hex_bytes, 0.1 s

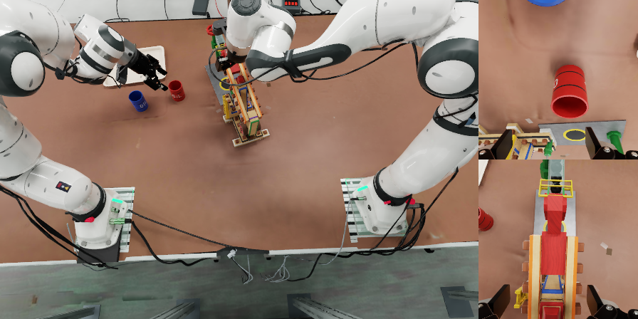R -17 763 685, -9 95 31, 94 -3 35, 90. L -310 893 732, 56 83 2, -16 9 98, 86. Camera 1030, -1 92 39, 100 1 0

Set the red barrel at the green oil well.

8008008008008008000048338158247F881D82C0C4
